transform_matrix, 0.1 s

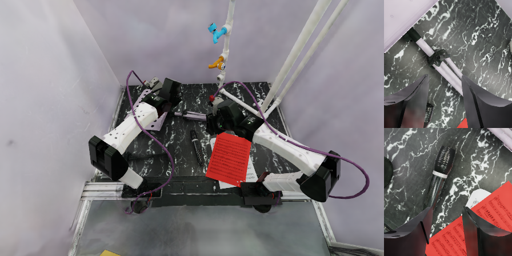R 261 -50 204, 54 50 -68, 53 -82 -19, 36. L 402 140 241, 78 15 -61, 49 -75 45, 37. Camera -121 27 853, 51 2 -86, 0 -100 -2
right matrix: 0.653 0.533 0.538 0.261 0.258 -0.825 0.503 -0.050 0.712 -0.190 -0.676 0.204; gripper: 0.036
left matrix: 0.389 0.492 0.779 0.402 0.649 -0.747 0.148 0.140 0.654 0.448 -0.609 0.241; gripper: 0.037

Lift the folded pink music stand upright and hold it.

right matrix: 0.517 0.635 0.574 0.270 0.237 -0.750 0.617 -0.051 0.823 -0.183 -0.538 0.228
left matrix: 0.354 0.638 0.684 0.416 0.709 -0.660 0.249 0.136 0.610 0.396 -0.686 0.212; gripper: 0.036
